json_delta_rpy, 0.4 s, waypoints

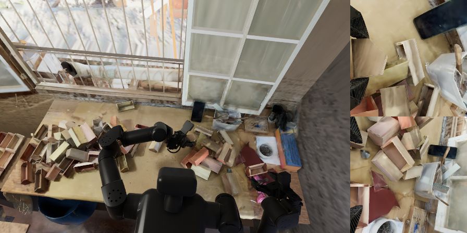R 263 -448 188, 75 30 -59, 36 -93 -2, 95. L 478 -74 106, 50 -39 -77, -62 -78 0, 60. Camera -161 -2 1272, 57 3 -82, 9 -100 3

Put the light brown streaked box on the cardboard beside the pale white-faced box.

{"left": {"position": {"x": -2.2, "y": 22.7, "z": 42.8}, "rotation": {"roll": -0.3, "pitch": -0.7, "yaw": 0.1}, "grip": 0.20}}
